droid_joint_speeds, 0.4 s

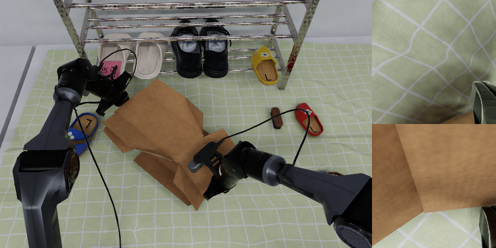R joints 41 110 -67 0 43 0, 288 -53 20, 10 7 -99, 66 -75 1, 0. L joints -2 136 -123 -23 66 -40, 543 216 77, 26 -38 -89, 65 -61 45, 0. Camera 6 50 777, 54 -2 -84, -3 -100 0

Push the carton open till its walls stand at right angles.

[0.00, -0.25, 0.42, -0.02, -0.65, 0.01, 1.00, -0.21, -0.28, 0.25, 0.41, -0.17, -0.38, 1.00]
